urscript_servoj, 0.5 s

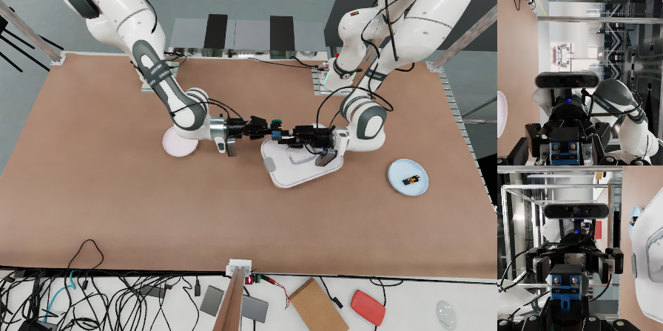R joints 34 30 9 -105 119 121 -54, 478 116 309, 1 100 0, -2 0 -100, 29. L joints 10 20 -23 -125 -96 103 55, 508 142 305, 0 -100 0, 1 0 100, 64. Camera 835 27 933, -33 0 -95, -2 100 0
servoj([0.5854, 0.5169, 0.1558, -1.8286, 2.0798, 2.1106, -0.9463]) # right
rq_move(171) # right
servoj([0.1753, 0.3493, -0.4089, -2.1880, -1.6801, 1.7965, 0.9575]) # left
rq_move(73) # left

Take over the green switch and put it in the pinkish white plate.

servoj([0.5848, 0.5236, 0.1534, -1.8268, 2.0771, 2.1084, -0.9576]) # right
rq_move(255) # right
servoj([0.1751, 0.3524, -0.4077, -2.1837, -1.6712, 1.7912, 0.9543]) # left
rq_move(1) # left
